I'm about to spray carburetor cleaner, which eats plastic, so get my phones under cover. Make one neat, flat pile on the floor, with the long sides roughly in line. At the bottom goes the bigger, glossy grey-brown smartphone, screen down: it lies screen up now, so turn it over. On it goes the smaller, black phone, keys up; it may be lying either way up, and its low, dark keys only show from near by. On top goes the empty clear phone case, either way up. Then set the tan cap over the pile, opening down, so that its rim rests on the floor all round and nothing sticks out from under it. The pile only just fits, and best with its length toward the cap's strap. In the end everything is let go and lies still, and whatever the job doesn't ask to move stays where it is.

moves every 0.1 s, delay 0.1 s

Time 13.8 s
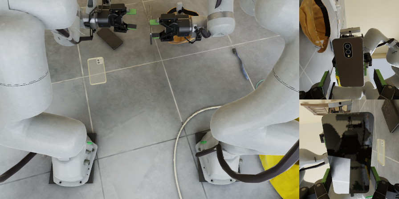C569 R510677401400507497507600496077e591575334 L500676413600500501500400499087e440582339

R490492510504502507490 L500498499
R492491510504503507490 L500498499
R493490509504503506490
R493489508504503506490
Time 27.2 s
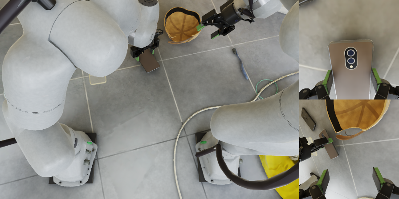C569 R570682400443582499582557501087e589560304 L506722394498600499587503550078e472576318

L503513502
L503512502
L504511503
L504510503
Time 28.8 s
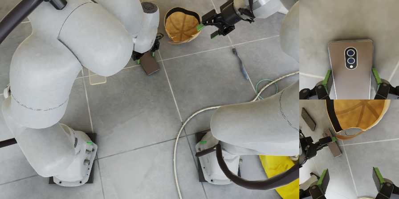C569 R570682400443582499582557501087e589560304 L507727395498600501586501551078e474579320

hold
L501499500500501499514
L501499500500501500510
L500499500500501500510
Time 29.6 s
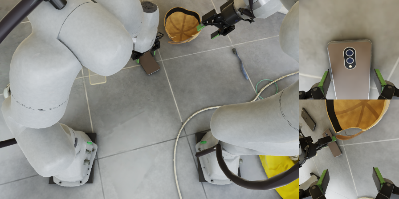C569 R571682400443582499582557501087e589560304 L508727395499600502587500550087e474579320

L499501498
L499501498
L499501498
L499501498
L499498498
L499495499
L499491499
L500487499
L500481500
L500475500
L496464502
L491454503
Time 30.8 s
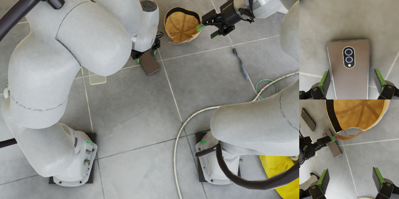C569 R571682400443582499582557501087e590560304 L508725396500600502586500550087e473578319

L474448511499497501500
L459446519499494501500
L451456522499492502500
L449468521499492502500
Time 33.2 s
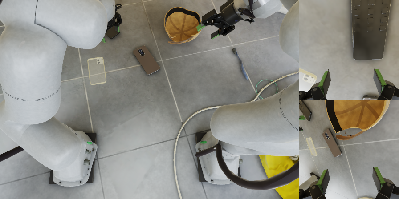C569 R571682400443582499582557501087e590560304 L463718420500600499571501571087e459578330

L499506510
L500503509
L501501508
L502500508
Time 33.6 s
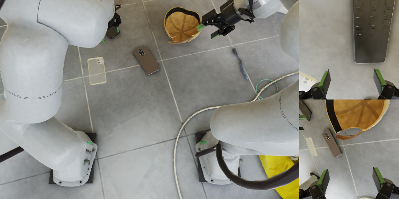C569 R571682400443582499582557501087e590560304 L462719420500600499571501571087e459579331

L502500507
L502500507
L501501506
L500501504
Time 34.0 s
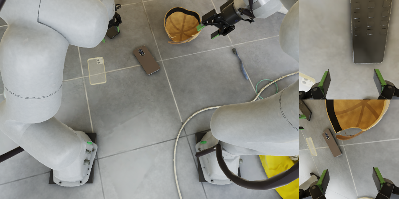C569 R571682400443582499582557501087e590560304 L463719421500600499571500571087e459579331

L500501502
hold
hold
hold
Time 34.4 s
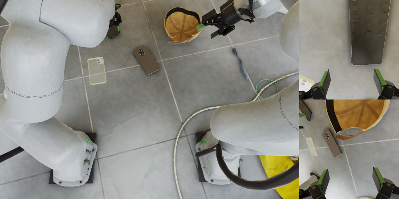C569 R571682400443582499582557501087e590560304 L463719422500600499571500571087e459580332

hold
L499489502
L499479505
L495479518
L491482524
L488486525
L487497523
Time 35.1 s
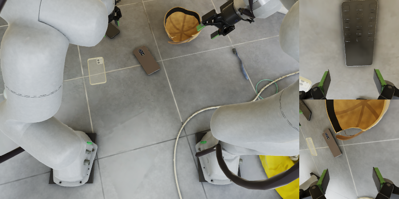C569 R571682400443582499582557501087e590560304 L463715428502600501570498571087e458580332

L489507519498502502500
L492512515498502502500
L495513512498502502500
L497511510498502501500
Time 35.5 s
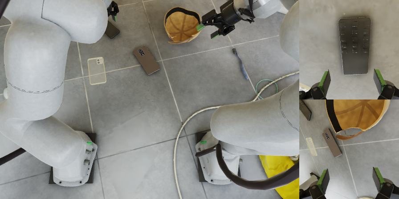C569 R571682400443582499582557501087e590560304 L459716434501600502571498571087e458583336

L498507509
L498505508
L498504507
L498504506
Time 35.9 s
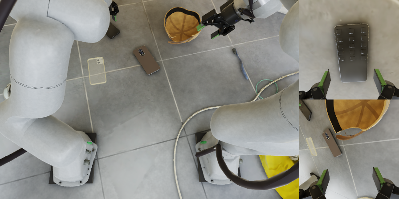C569 R571682400443582499582557501087e590560304 L458718438500600502571499570087e458586339

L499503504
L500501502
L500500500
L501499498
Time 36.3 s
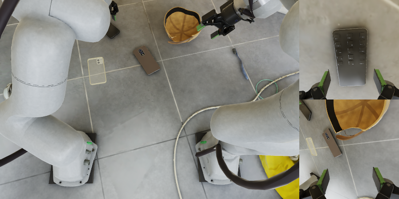C569 R571682400443582499582557501087e590560304 L458720439500600502571499570087e458588340

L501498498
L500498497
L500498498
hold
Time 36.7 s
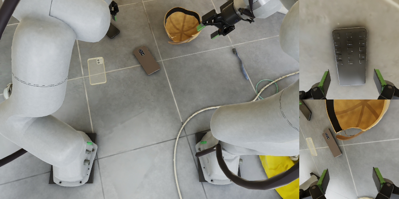C569 R571682400443582499582557501087e590560304 L458720439500600501572499570087e458588340

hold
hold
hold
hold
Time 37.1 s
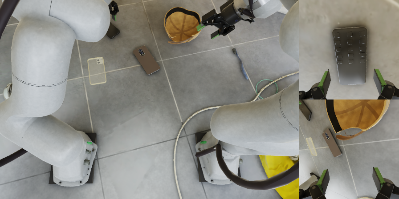C569 R571682400443582499582557501087e590560304 L458719439501600500572500570087e458588341

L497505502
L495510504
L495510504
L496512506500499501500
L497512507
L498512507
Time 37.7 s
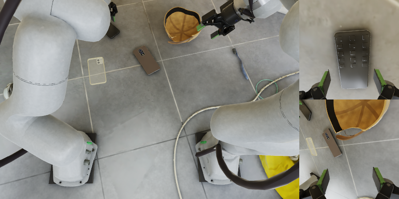C569 R571682400443582499582557501087e590560304 L456722439500600499572501570087e458590342

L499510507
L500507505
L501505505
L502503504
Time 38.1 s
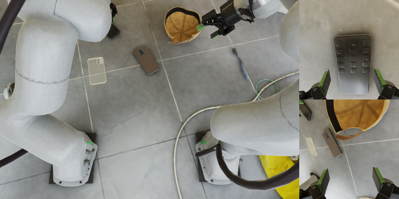C569 R571682400443582499582557501087e590560304 L455724440499600499571501570087e458591343

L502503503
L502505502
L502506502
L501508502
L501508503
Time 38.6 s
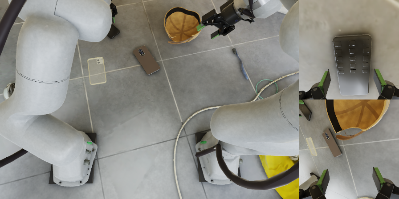C569 R571682400443582499582557501087e590560304 L455725440499600499571501570087e458592344

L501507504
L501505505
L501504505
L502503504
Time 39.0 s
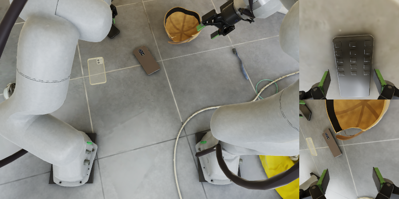C569 R571682400443582499582557501087e590560304 L455726440499600498571502570087e458593344

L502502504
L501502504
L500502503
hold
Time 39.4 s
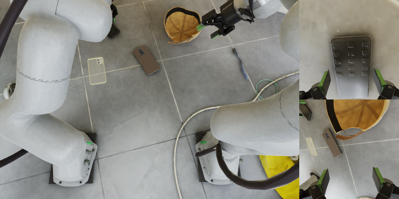C569 R571682400443582499582557501087e590560304 L456726441500600499571501570087e458593344

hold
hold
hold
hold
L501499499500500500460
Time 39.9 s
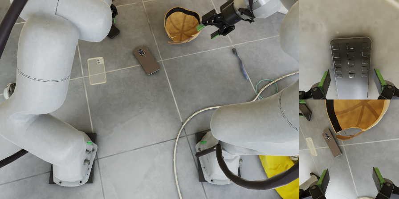C569 R571682400443582499582557501087e590560304 L456727441500600500571500570087e458593345

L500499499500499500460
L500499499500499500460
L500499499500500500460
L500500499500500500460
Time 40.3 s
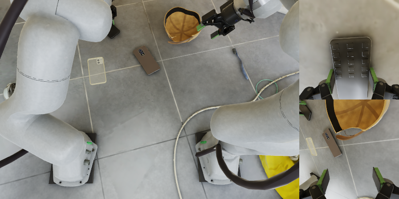C569 R571682400443582499582557501087e590560304 L456727441500600500571500570069e458593345

L500500499500500500460
L500500499500500500460
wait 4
L502486496
L505473494
L517458483500501500490
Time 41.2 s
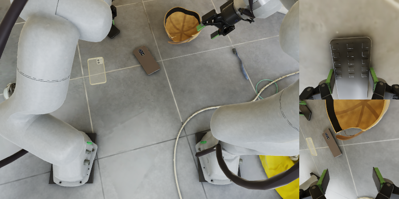C569 R571682400443582499582557501087e590560304 L456727442500600500571500570069e458593344

L528445470499503500490
L533447459498504501490
L532454452498505502490
L527462451498505503490
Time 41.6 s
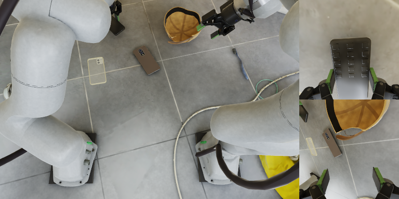C569 R571682400443582499582557501087e590560304 L465716438503600502573497568069e459586338

L514474460498503503490
L513479462498502503490
L514482463499503504490
L520481461499503504490
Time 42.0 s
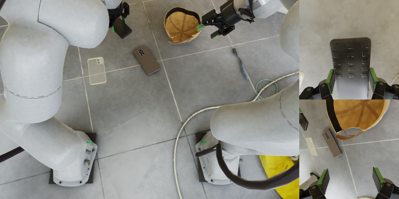C569 R571682400443582499582557501087e590560304 L474709429503600500576497564069e459579330

L516483468500503504490
L519484467500503503490
L520485465501503503490
L523486462501504503490
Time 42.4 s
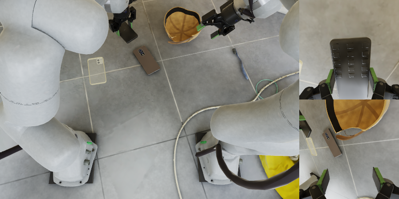C569 R571682400443582499582557501087e590560304 L482707421503600499579499561069e460575325

L517487469501503503490
L520488467501503502490
L521490466501503502490
L525492463501504502490
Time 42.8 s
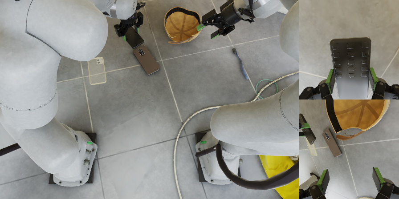C569 R571682400443582499582557501087e590560304 L490706412502600499581499558069e461572321

L518492470501503502490
L519495469502504502490
L520498468502504502490
L522500467502504502490
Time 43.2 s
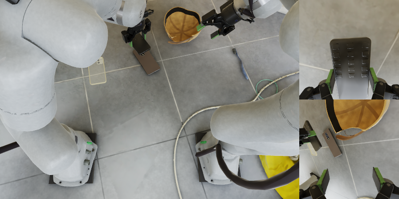C569 R571682400443582499582557501087e590560304 L499707404502600498584499555069e462571317

L518499471501503503490
L513503477501502503490
L507505483502502502490
L504507487502501502490
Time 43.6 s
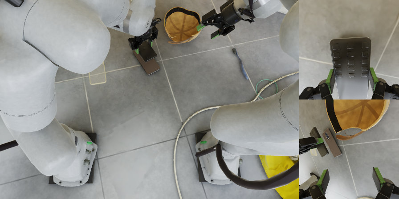C569 R571682400443582499582557501087e590560304 L506710397502600498586499552069e464571316

L502509489
L502509490
L503508492
L503508494
